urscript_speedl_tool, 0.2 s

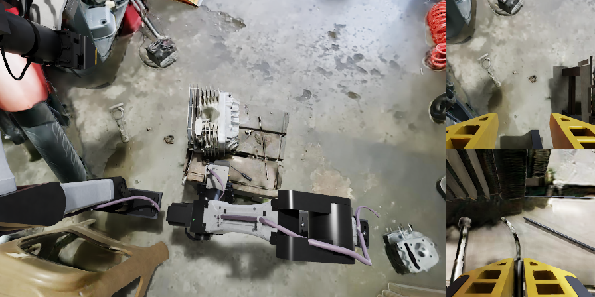R -10 706 129, 14 65 75, 99 -4 -15, 6. L -308 414 337, 5 88 47, 99 2 -14, 40. Camera 1054, 0 96 29, 100 0 0

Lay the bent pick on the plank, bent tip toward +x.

speedl(in_tool([-0.003, -0.002, -0.005, 0.01, -0.01, -0.01]), a=5) # right
rq_move(255) # right
speedl(in_tool([0.000, 0.000, 0.000, 0.00, 0.00, 0.00]), a=5) # left
rq_move(146) # left
